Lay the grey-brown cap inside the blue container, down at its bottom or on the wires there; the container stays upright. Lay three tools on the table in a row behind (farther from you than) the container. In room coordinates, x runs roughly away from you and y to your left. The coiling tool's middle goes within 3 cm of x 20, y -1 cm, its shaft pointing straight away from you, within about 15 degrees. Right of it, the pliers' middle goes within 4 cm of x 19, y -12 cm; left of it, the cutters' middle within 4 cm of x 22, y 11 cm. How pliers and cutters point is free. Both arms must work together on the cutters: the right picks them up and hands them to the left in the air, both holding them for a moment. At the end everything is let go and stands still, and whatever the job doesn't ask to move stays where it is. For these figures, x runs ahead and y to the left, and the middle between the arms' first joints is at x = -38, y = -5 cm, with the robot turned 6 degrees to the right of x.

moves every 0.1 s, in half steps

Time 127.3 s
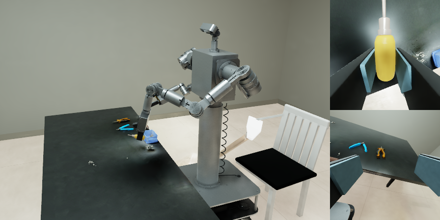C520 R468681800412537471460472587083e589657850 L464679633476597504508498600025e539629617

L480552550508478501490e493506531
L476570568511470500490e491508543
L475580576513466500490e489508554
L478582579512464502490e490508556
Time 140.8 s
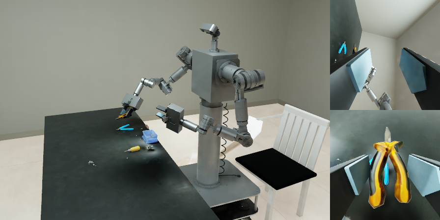C520 R428689750456575451426500567056e493652839 L489644654418478553505405468043e609676621

R509460450499480502490
R498486487
hold
hold
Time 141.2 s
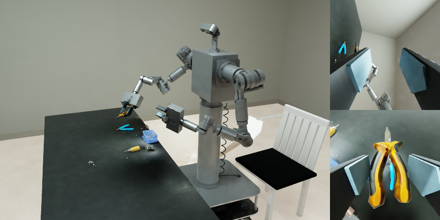C520 R429685746458575448422499562056e489649836 L489644654418478553505405468043e609676621

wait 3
R498504493e500502494
R496516471498502499490e499508472
R494530440497502497490e501514445
R499542415497502497490e504518418
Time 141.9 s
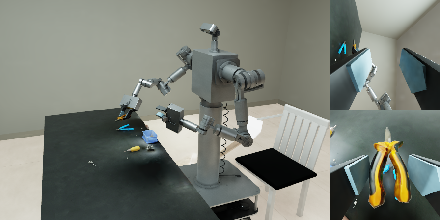C520 R428690738458575448423501564056e490651828 L489644654418478553505405468043e609676621

R506550396499504497490e509518403
R517552376e515514386
R530548370e524510381
R543544369e532504382
